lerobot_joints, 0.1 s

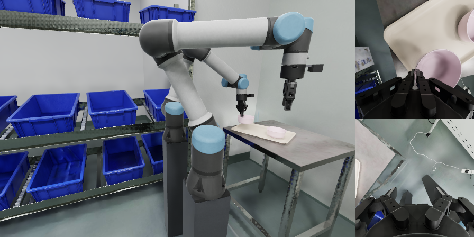R joints -204 -118 117 -90 -90 18, 327 -249 304, 1 0 -100, -67 -74 -1, 85. L joints -181 -72 106 -123 -102 2, 553 326 107, -2 -20 -98, -5 -98 20, 5. Camera -254 -767 445, 25 93 -28, 97 -26 0
{"right_j1.pos": -204.1, "right_j2.pos": -117.7, "right_j3.pos": 116.7, "right_j4.pos": -89.8, "right_j5.pos": -89.7, "right_j6.pos": 17.7, "right_grip.pos": 100, "left_j1.pos": -180.8, "left_j2.pos": -72.0, "left_j3.pos": 106.1, "left_j4.pos": -123.2, "left_j5.pos": -101.6, "left_j6.pos": 2.3, "left_grip.pos": 6}

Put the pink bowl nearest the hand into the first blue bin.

{"right_j1.pos": -204.1, "right_j2.pos": -117.7, "right_j3.pos": 116.7, "right_j4.pos": -89.8, "right_j5.pos": -89.7, "right_j6.pos": 17.7, "right_grip.pos": 100, "left_j1.pos": -180.7, "left_j2.pos": -72.3, "left_j3.pos": 105.9, "left_j4.pos": -123.0, "left_j5.pos": -101.4, "left_j6.pos": 2.4, "left_grip.pos": 0}
